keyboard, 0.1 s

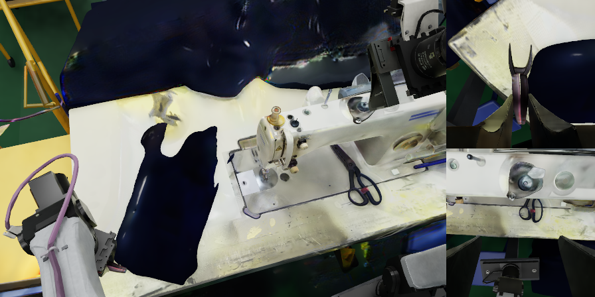R 297 460 395, -16 87 46, 95 1 32, 87. L -234 699 171, -22 97 6, 30 1 95, 16. Camera 783, 0 85 53, 100 0 0

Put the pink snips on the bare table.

L> a1 f10 s3 x16
